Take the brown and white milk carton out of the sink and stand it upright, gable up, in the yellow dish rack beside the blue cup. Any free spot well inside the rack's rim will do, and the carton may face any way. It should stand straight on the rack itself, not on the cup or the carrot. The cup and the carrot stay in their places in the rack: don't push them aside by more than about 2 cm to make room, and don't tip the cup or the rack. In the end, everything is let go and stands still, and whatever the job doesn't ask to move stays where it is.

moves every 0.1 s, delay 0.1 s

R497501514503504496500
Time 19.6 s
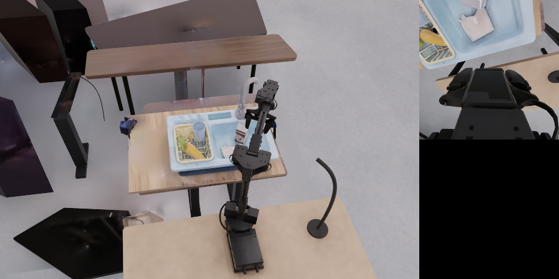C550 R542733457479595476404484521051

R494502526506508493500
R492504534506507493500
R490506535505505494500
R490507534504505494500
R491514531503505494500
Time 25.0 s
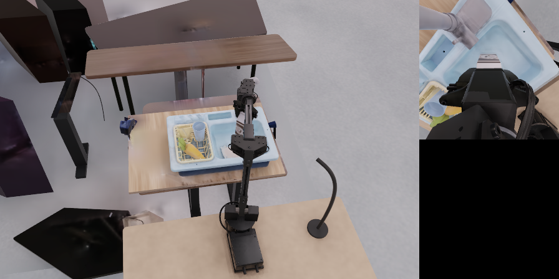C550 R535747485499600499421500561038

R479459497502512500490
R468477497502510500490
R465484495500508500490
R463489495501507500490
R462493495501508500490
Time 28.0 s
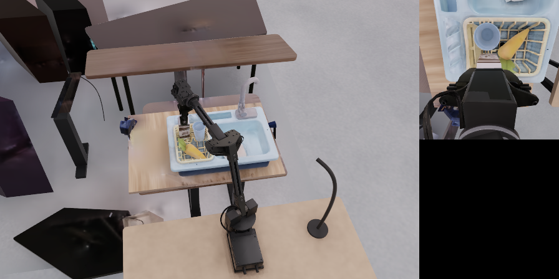C550 R479746479501600499483501598038

R501493499
R501493500
R501494500
R500497500
hold
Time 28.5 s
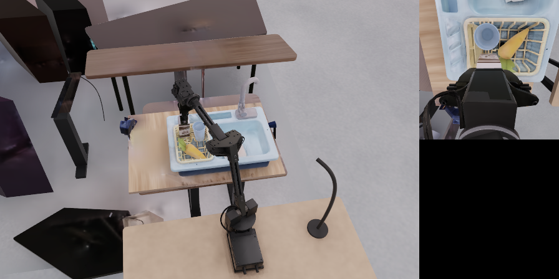C550 R479745479500600500483500598038

hold
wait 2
R502502501
R503505500
R504506500
R504506500
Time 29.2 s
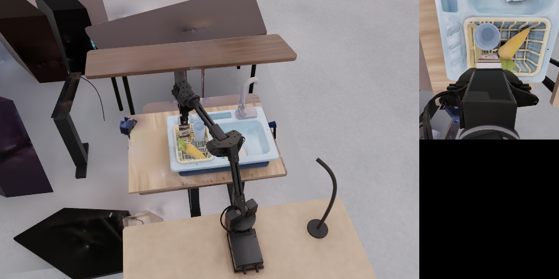C550 R479746478499600501483499598038

R503505500
R502506500
R501508499
R501508499
R500508500
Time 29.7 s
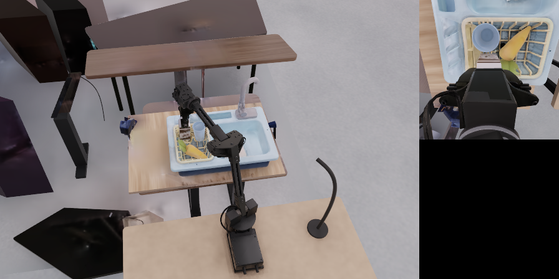C550 R479749478499600501483499598038

R500508500
R501508500
R501508500
R501508500
R500509500
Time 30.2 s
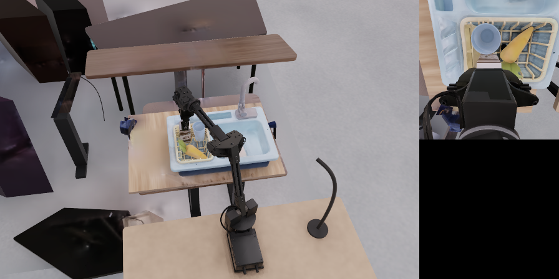C550 R480752478500600502483498598038

R500509499
R500506500
R500504500
R500504500
R500504500
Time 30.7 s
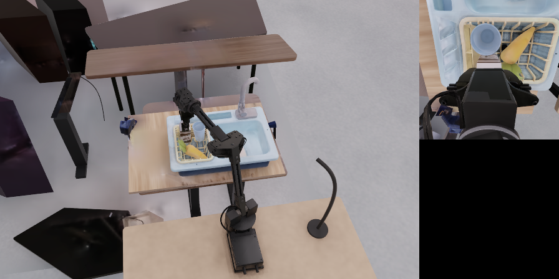C550 R480753478499600503483497598038

R500503500
R500504500
R500503500
R500502500
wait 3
R500500500
R500500500
hold
hold
R500500499500500500514
R500500500500500500514
R500500500500500500512
hold
hold
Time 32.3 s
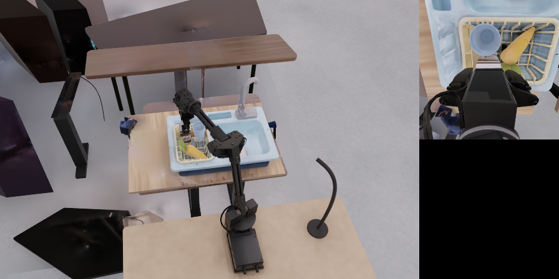C550 R480754478499600502482498598051

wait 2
R500489500
R500479500
R500465500
R501457500
R508458489
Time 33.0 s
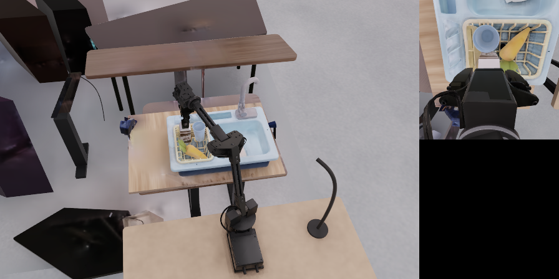C550 R480744478499600502483498598051

R514463479
R520464472
R523462466
R522469469
R518474473
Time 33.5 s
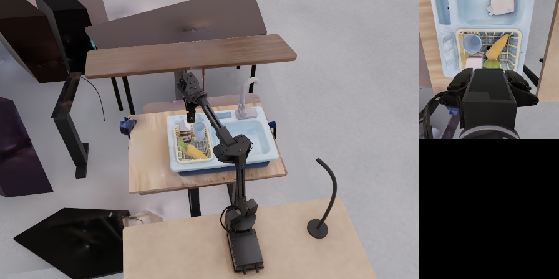C550 R487729468500600502483498598051

R512484484
R507492493
R503497497
R503498498
R504498497
R504498497
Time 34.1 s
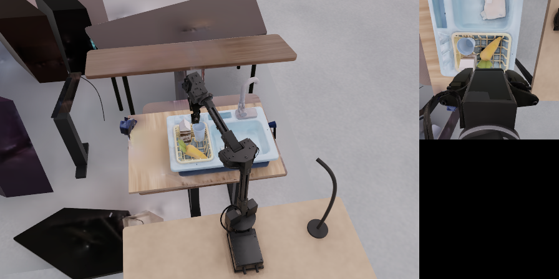C550 R490724463499600503482497598051

R502498498
R501499499
hold
hold
hold
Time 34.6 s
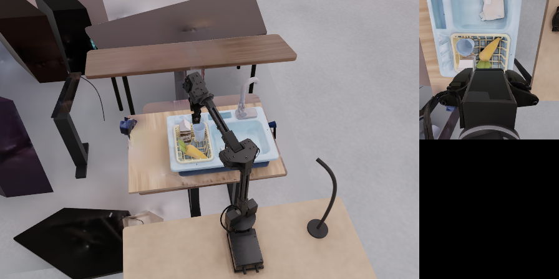C550 R490723463499600503482497598051

hold
hold
hold
hold
hold
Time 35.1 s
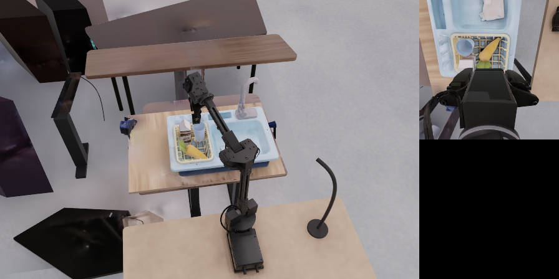C550 R490723463499600503482497598051

hold
hold
hold
hold
hold
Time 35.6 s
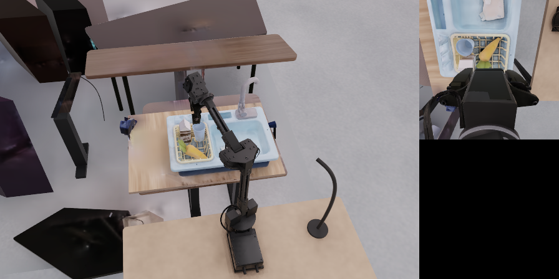C550 R490724463499600503482497598051

done
